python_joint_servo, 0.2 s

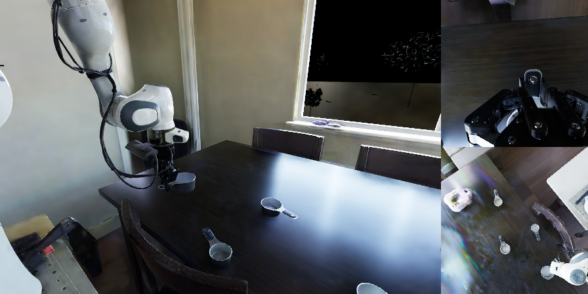R joints 43 27 -19 -138 30 161 1, 450 164 98, -1 2 -100, 8 100 2, 26. Camera 69 -423 478, 71 62 -33, 65 -76 -1
arm.servo_j([0.746, 0.466, -0.323, -2.405, 0.527, 2.818, 0.021])
arm.gripper.move(0.026)

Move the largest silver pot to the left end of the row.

arm.servo_j([0.831, 0.546, -0.350, -2.310, 0.517, 2.788, 0.183])
arm.gripper.move(0.000)
